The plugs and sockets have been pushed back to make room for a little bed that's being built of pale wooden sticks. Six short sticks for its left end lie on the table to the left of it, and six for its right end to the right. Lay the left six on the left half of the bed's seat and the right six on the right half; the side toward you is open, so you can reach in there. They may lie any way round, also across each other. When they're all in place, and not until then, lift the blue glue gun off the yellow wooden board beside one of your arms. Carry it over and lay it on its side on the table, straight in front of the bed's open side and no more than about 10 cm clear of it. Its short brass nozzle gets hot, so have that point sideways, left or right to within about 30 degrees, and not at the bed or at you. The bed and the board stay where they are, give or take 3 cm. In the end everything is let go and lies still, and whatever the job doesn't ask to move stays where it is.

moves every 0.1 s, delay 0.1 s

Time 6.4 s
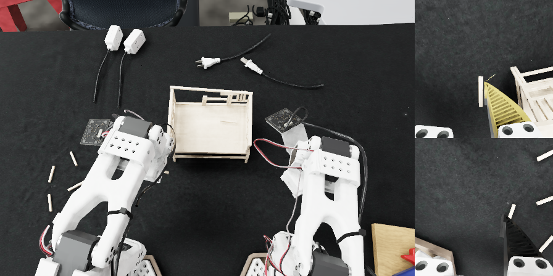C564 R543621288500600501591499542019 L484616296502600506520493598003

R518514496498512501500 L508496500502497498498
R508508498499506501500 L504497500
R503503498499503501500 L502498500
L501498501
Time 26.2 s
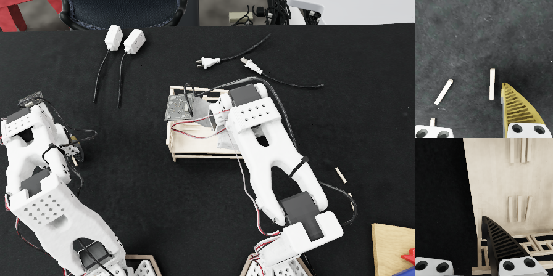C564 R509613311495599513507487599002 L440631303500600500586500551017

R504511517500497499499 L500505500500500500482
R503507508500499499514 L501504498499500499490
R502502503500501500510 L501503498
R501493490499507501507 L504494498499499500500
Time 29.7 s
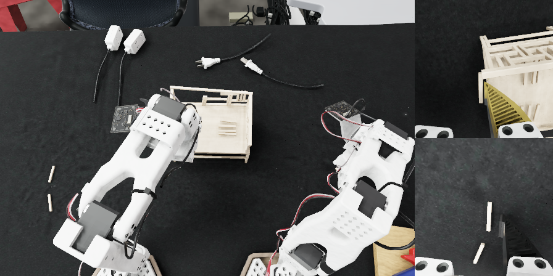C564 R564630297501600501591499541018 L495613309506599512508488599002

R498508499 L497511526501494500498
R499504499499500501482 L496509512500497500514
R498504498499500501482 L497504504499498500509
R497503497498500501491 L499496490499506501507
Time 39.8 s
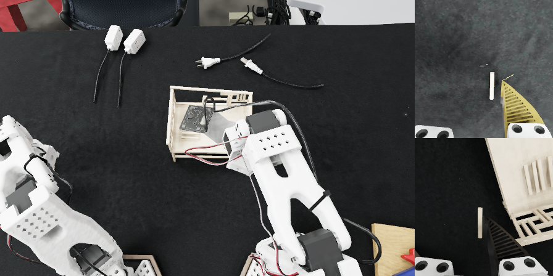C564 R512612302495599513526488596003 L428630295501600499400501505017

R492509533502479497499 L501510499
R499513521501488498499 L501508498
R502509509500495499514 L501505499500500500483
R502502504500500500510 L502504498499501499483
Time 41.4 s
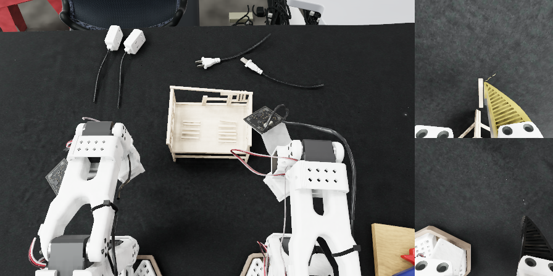C564 R534613286501600505586497552036 L473619296501600505451496587002

R519501493499507500500 L535491501503524499498
R514501495500505500500 L525492501503517499498
R507501496 L513496500501508500498
R502501498 L505498500
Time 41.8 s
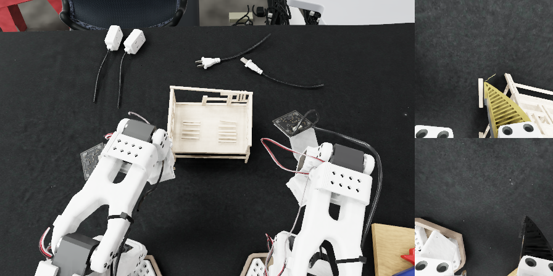C564 R540613284501600504589497545036 L483616296503600509474492596002

hold
hold
hold
hold
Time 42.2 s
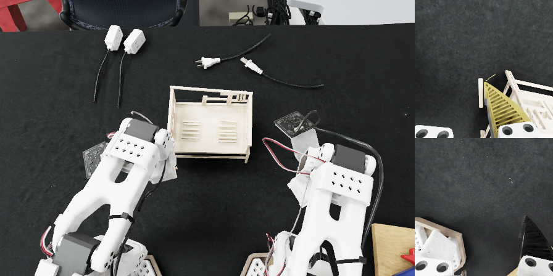C564 R540613283501600503589497545036 L484616296503600509474492596002

hold
hold
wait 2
R505500498500502500500 L514496505501505499498
R510499497499503500500 L528492509503509498498
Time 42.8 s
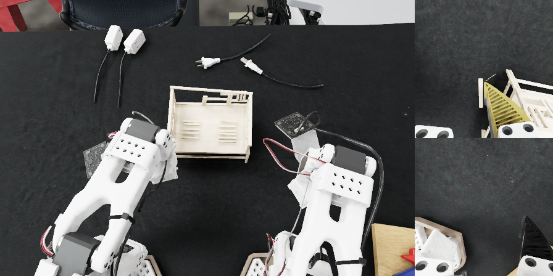C564 R541613283501600503589497545036 L486615297504599509478492597002

R517499495499505500500 L523494526503513500498
R523500493499507500500 L513498541503516502498
R529500490499509500505 L504504534503513501498
R532500489499510500505 L496508523503507501498
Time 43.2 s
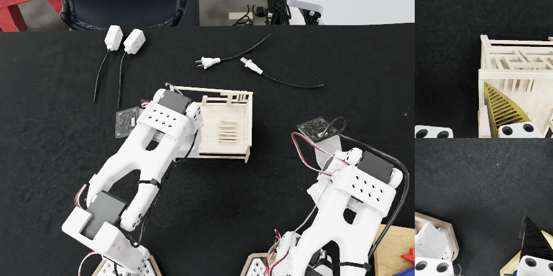C564 R549613279502600502593498537037 L494614308505599511499489599002

R536500489499511500506 L495507511501503501514
R538500488499512500500 L497501505501500500509
R540500488500513500505 L500492490502505500507
R540500488500512500500 L502485477503510500500
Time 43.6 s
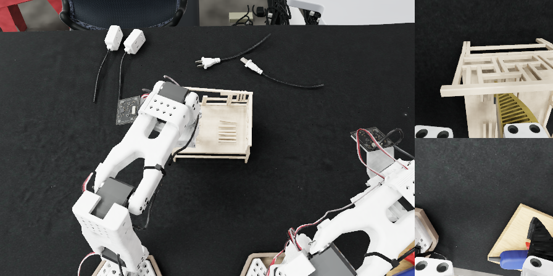C564 R567613274502600501598498518045 L493614308505599512506487599011

R539501489499510501500 L491489460504519501500
R538502489499510501500 L480498447505526503500
R535503490499508501500 L457506459504521506500
R531504491499507502500 L439509475504515510500
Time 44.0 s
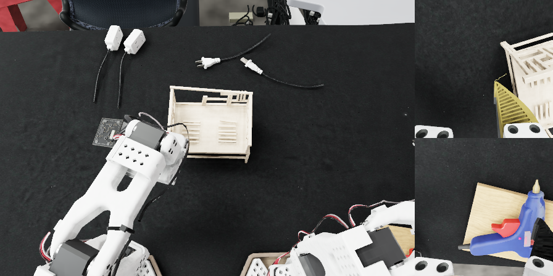C564 R581613270503600501600497507046 L485612292506598517538482591011

R525506493499506502505 L436507485502510511500
R521507494500505502505 L441505486500510512500
R513507497 L448503489499509511500
R508508498 L454502491498507509500
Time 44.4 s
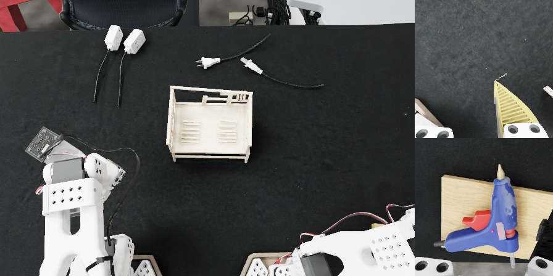C564 R589615268501600500600499500050 L460614286494598517555489583011

R503506499 L465501494498505507500
R501504500 L474500496499503505500
L486500498500502503500
L494500500
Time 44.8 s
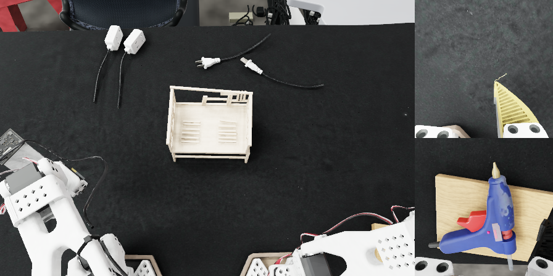C564 R589616268500600500600500500050 L450615284489598515561495579011

L498501500
hold
hold
hold
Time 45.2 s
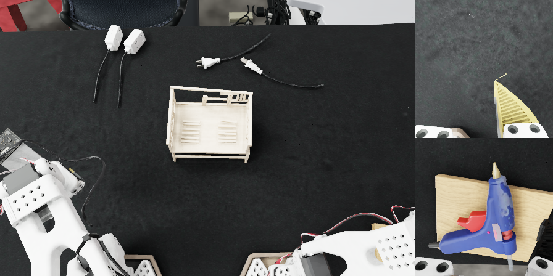C564 R589616268499600500600501500050 L450615284488598516561495579011

hold
hold
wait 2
R501512501
R502524501
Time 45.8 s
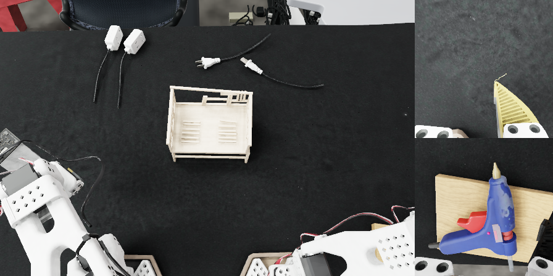C564 R590618268502600500600498500050 L449615284488598516560495579011

R499527500
R498524500
R498513500500500502460
R498504500500500501460
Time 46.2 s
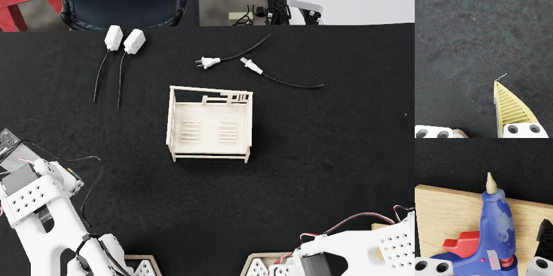C564 R590627268500600500600500500039 L449615284488598516560495579011

R499500500500500500461
R498499500500500501471
R499499500500500501471
R499499500500500500471
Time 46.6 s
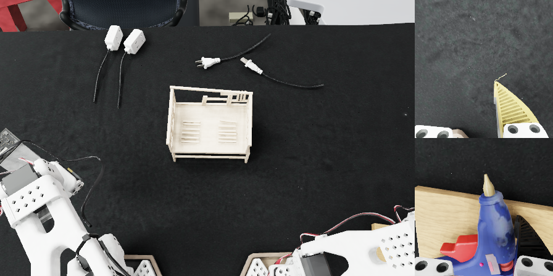C564 R591627268500600500600500500031 L449615284488598516560495579011

R500489500
R499480500
R501477501
R505475501501500497490
R504483501501500497490
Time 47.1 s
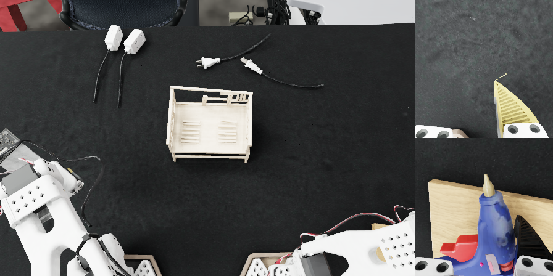C564 R589621268496600499600504500031 L449615284488598516560495579011

R503492501
R501497500
R501497500
R501497500
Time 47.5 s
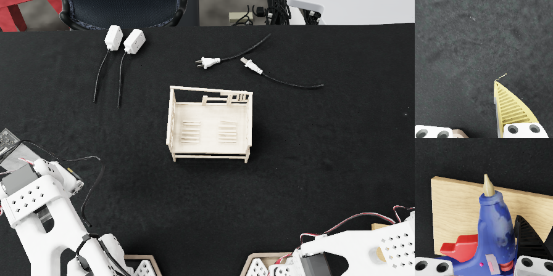C564 R590620268497600499600503500031 L449615284488598516560495579011

R501497501
R501497501
R501498500
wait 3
R492498508
R484496516
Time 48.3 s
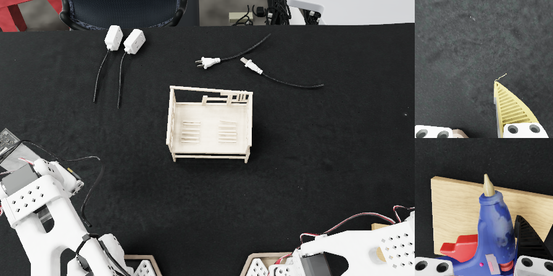C564 R589619268497600499600503499031 L449615284488598516560495579011

R472494526
R464492532500498500490
R457491534501497499490
R455491533
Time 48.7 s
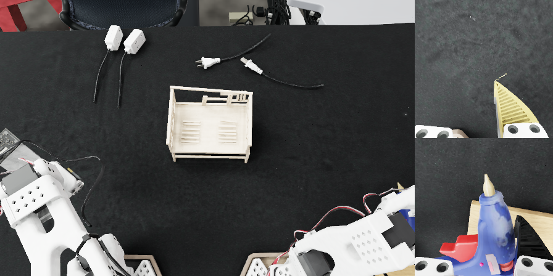C564 R573615282499600500600501500031 L449615284488598516560495579011

R452490531501498499490
R450490528502498499490
R447488520503498499490
R446487514505497499490
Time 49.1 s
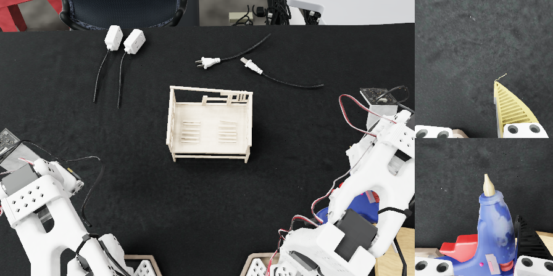C564 R555610292502600504600498501031 L449615284487598516560495579011

R446486510506491499490
R445485509507485500490
R444484505508475500490
R445484502509467501490
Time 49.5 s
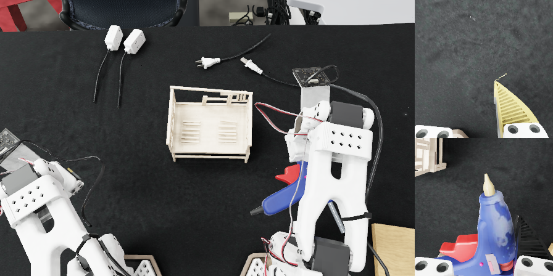C564 R532604296501599514597496523031 L449615284487598516560495579011

R447497493507466501490
R448509484505466502490
R453525480498467500490
R457534482494467497490
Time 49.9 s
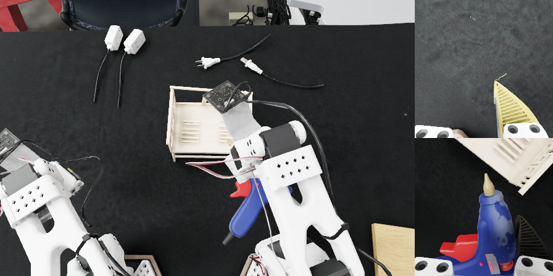C564 R511606291490598519575494566031 L449615284487598516560495579011

R460537489491467492490
R462538496489465488490
R468534500491470489490
R473530503493476492490
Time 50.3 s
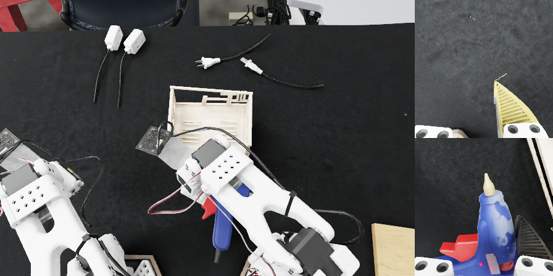C564 R496620289497600503538498593031 L449615284487598516560495579011

R483526502495485494490
R491523500497491496490
R497516498498495498490
R499510499
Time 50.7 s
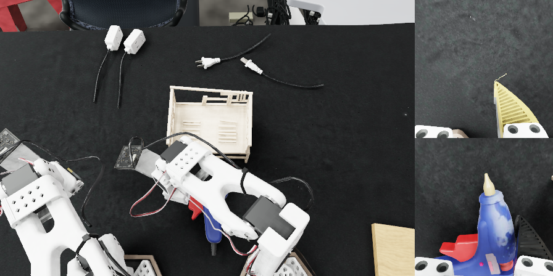C564 R491629290501600499524501597031 L449615284487598516560495579011

R500507499
R501506497
R502505497498499498518
R502504498499499498518
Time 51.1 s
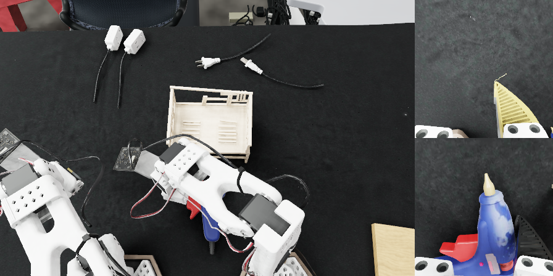C564 R491630290500600500523500597031 L449615284487598516560495579011

R501503498499499499515
R501503497
R501504497
R501503498
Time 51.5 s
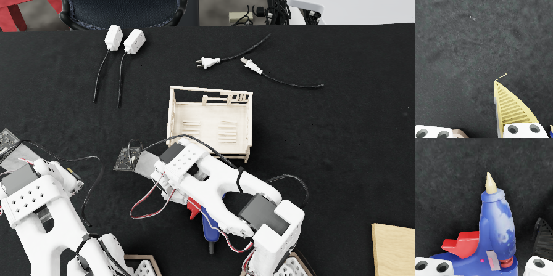C564 R491630290500600500523500597047 L449615284487598516560495579011

hold
R500497497
R500492496
R500482498
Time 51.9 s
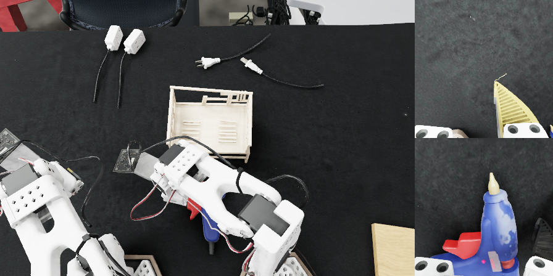C564 R491629289501600499522501598047 L449615284487598516560495579011

R499473500
R513470502502501502500
R529471501503501503500
R548482502504502503500
